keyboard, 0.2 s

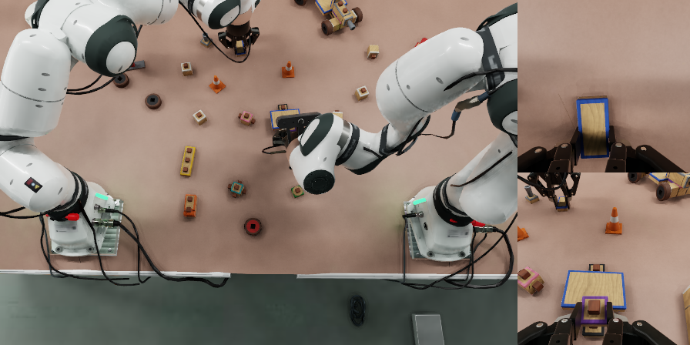R 96 1045 487, -10 69 71, 99 1 13, 31. L -67 1113 819, 0 100 0, 99 0 16, 31. Camera 1123, 0 95 31, 100 0 0

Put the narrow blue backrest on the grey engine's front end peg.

R> f7 s1 x31 L> x31
